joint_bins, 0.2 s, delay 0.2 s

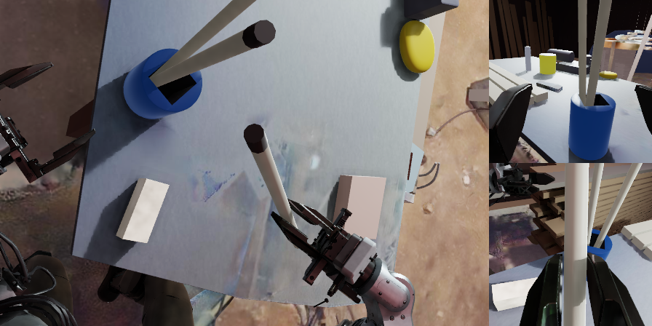R joints -47 -45 -17 -40 52 67 50, 252 -39 248, 30 92 -24, 95 -28 12, 16. L joints -18 24 55 -17 -28 36 -73, 277 242 193, 78 -58 21, -60 -80 4, 81. Camera 182 279 789, 17 -41 -90, 33 -84 44

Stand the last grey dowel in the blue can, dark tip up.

110 165 148 147 106 101 99 0 128 128 128 128 128 128 128 255
